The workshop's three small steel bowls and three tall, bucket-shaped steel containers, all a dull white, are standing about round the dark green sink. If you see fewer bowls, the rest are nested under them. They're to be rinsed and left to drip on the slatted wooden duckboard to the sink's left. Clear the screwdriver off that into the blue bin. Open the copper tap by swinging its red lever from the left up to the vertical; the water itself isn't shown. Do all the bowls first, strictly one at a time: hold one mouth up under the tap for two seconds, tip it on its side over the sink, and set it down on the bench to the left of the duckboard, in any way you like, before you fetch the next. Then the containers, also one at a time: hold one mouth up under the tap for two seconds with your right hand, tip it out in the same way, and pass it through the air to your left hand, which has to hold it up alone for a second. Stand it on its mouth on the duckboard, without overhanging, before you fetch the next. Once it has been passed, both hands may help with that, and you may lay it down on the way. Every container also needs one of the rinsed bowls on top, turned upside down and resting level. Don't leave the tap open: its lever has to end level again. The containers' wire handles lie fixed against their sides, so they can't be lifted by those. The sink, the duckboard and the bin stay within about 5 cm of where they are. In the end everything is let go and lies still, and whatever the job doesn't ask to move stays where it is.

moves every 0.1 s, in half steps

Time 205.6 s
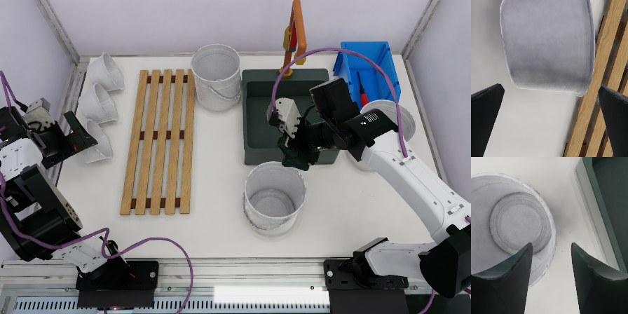C561 R524686353435572524536502593036 L389710377512573567590463524086

R486532504 L505444449
R486532504 L506462464
R487548501 L505478478
R487550501 L505492487496502495500
R488552503 L505496491
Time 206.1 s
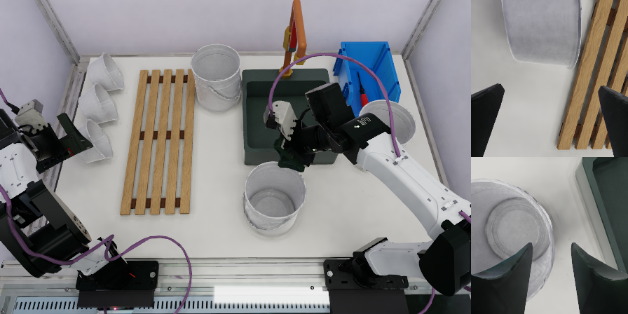C561 R522690354434571524536502593036 L390704372513573567590463524086

R490548502 L500492496
R493540503 L497490499
R496536502 L496488500
R499534498 L496490502
R501536497 L496490502
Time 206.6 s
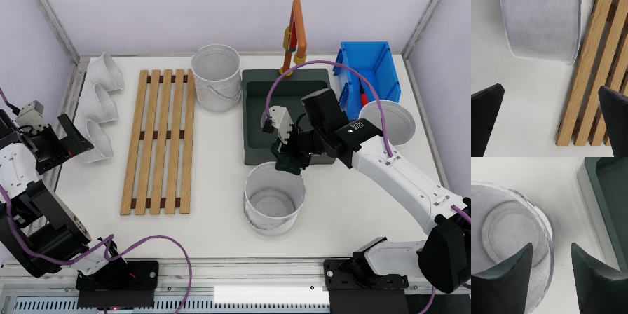C561 R521695355433570524536502593036 L391704371513574566589462524086

R500536496 L496490502
R500536496 L496490502
R500530496 L496490502
R500524496 L498494501
R503520497
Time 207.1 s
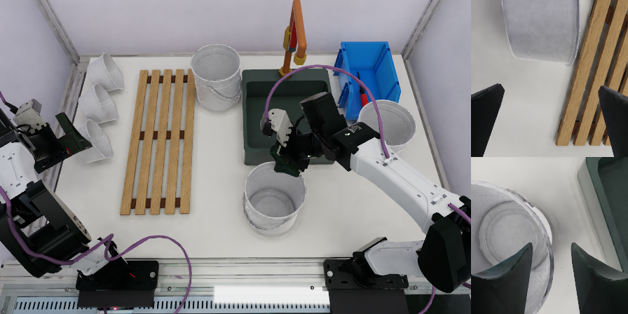C561 R520697355433570524536502593036 L390703371513573567589462524086

R502520495
R504520494
R504520494
R504518494
R503512497
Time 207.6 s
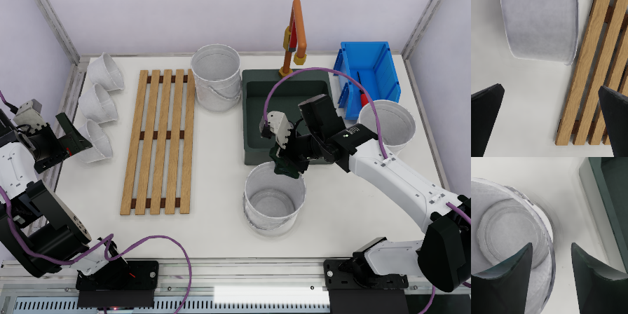C561 R520699355434572524536502593036 L390703371514573567589462524086

R502506499
hold
hold
hold
R499500498499498503464
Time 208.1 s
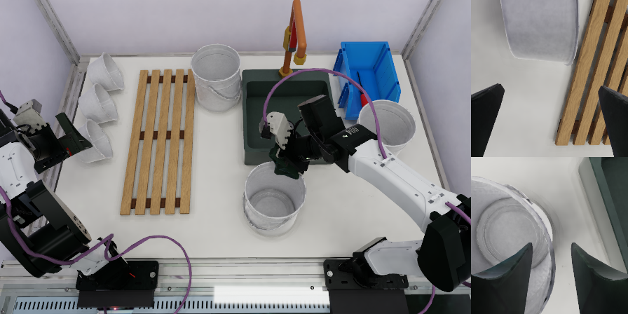C561 R521700355435572524536502593030 L390703371514573567589462524086

R499500498499498503464
R499500498498498501477
hold
hold
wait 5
R499494498
